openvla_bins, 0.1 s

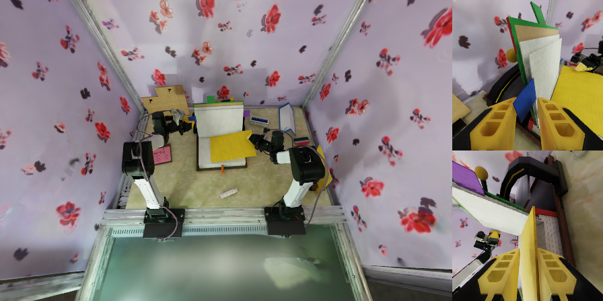R 135 -68 1022, -75 -37 55, 38 45 81, 22. L -196 -167 992, 81 -39 44, 58 67 -46, 27. Camera 963, 0 -50 -86

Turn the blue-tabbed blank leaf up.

128 128 128 128 128 128 60 128 128 128 128 128 128 73
